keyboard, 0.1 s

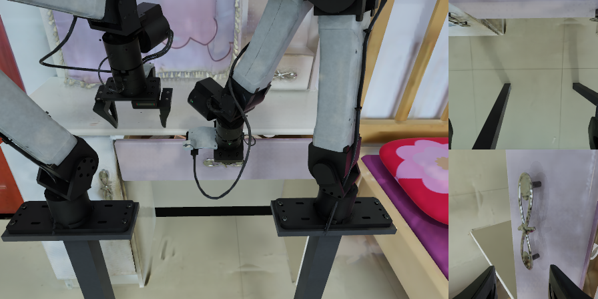R 19 448 663, -1 84 55, -3 -55 84, 40. L -170 318 588, 0 97 26, 100 -1 4, 98. Camera 413, 1 55 84, 100 -3 0

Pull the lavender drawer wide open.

R> x1
